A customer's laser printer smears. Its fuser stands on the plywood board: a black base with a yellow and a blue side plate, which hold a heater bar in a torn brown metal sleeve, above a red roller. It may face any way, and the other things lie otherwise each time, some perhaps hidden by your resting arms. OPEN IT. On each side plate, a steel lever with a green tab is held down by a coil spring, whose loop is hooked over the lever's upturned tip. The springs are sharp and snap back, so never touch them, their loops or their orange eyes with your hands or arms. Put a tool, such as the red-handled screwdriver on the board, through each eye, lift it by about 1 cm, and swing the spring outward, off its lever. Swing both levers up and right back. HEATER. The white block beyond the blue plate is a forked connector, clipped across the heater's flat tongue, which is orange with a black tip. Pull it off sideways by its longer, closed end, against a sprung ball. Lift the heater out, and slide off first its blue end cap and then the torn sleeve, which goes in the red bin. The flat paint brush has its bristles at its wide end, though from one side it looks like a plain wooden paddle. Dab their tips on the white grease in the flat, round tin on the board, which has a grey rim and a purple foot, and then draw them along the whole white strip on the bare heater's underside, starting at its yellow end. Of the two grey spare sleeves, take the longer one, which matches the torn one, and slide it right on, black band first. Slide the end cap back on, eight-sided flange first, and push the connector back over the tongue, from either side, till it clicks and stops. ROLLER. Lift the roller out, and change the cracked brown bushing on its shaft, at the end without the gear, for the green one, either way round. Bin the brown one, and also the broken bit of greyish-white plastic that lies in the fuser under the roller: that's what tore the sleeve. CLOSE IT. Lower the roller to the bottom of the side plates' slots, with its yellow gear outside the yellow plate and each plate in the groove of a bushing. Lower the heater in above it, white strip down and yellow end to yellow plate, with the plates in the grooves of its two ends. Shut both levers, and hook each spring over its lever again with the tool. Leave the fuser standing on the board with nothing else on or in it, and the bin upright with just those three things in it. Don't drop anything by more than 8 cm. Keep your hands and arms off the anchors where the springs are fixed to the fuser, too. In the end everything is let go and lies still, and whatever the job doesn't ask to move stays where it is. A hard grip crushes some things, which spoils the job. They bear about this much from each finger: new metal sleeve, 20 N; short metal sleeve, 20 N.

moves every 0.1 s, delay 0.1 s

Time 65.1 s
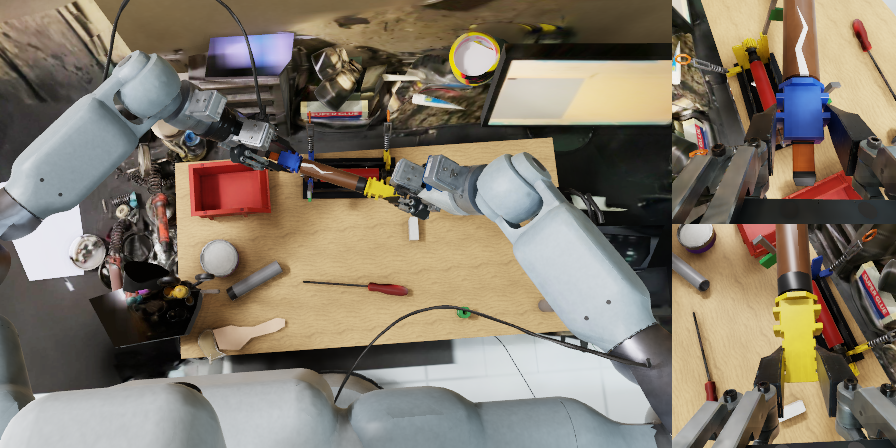C581 R519775310451585516531500595023e598681223 L477776324567570477468500405035e364718274

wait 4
L492501502
L484501505
L471501510
L463500513
L460499515
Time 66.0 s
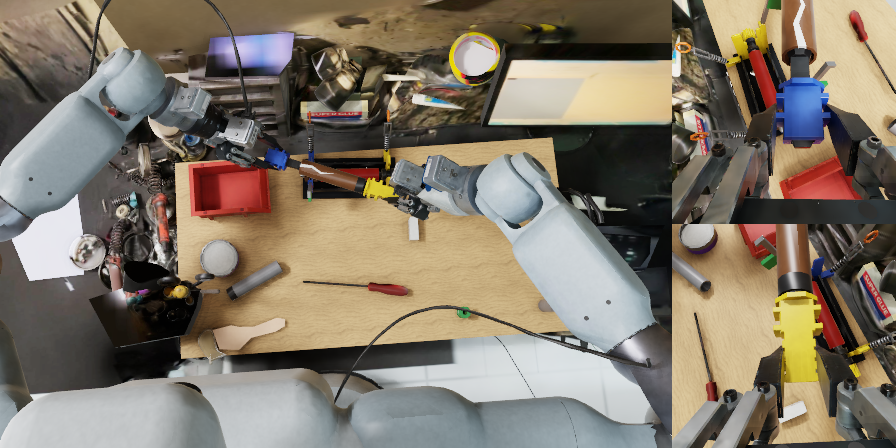C581 R519775310450585516531500595023e598681223 L467777326567570476467500406035e360716272

L461498514e485484498
L471485508500498499490e482481497
L477475502
L499465485500497498490
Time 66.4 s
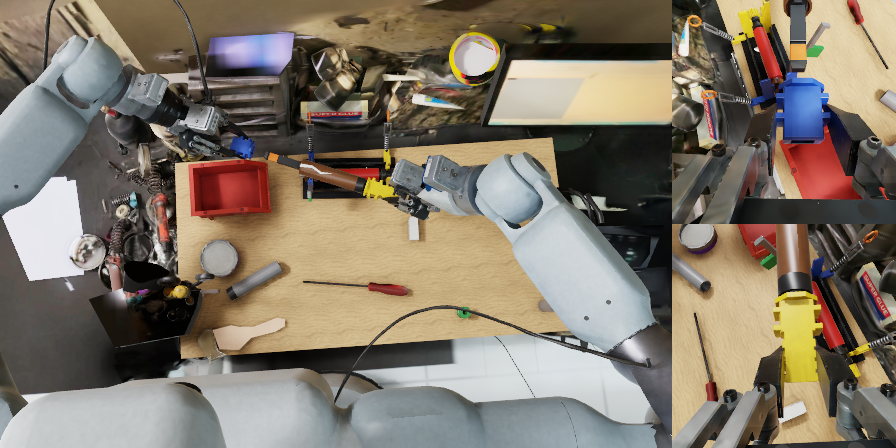C581 R519775310450585516531500595023e598681223 L454772330568570478469499405035e353712269

L514460474499495497490
L529477460499496496490
L538494454500496496490
L540520449499497496490
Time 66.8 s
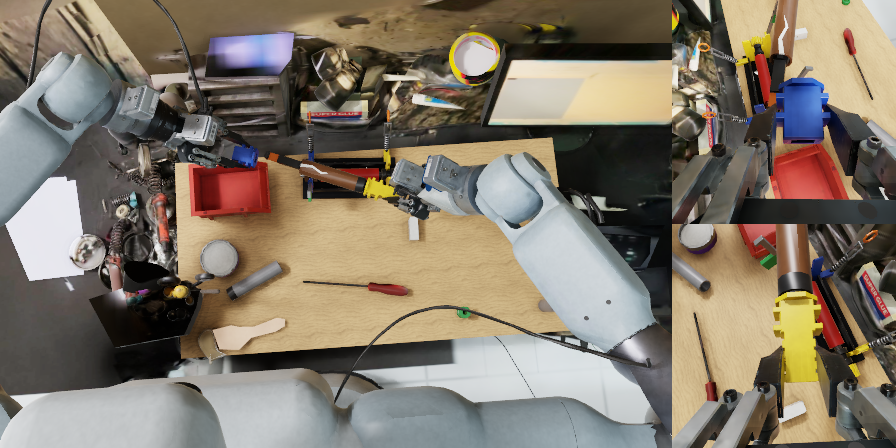C581 R519775310450585516531500595023e598681223 L463763317573567484479499402035e347712262

L539534453499498496490
L532550458498498497490
L529556463498497497490
L524561469498497498490
